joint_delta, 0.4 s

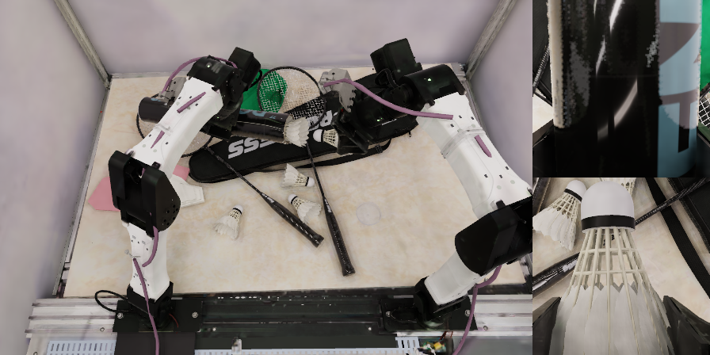R joints 20 92 99 -67 -30 -42, 318 -118 258, 20 62 -75, 95 -33 -1, 52. L joints -28 116 118 -79 -32 -104, 417 156 196, 40 38 -83, 91 -25 32, 63. Camera -158 20 953, 48 3 -88, 0 -100 -4

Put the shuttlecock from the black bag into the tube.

R531533520534520535495 L500500500500500500460
